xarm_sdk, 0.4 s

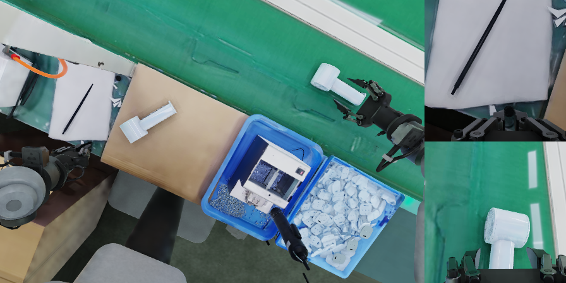R 604 -286 62, 27 47 -84, 94 5 33, 63. L 156 286 11, 16 5 -99, 34 -94 1, 13. Camera 436 30 760, -15 -9 -98, 43 -90 1
right.set_servo_cartesian([603.7, -286.3, 61.8, 158.2, -25.7, 102.6])
right.set_gripper_position(598)
left.set_servo_cartesian([155.6, 285.8, 10.8, 179.4, -9.6, 20.2])
left.set_gripper_position(125)

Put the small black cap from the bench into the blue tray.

right.set_servo_cartesian([603.8, -286.2, 61.8, 158.2, -25.7, 102.7])
right.set_gripper_position(605)
left.set_servo_cartesian([155.7, 285.7, 10.9, 179.7, -9.6, 20.0])
left.set_gripper_position(87)
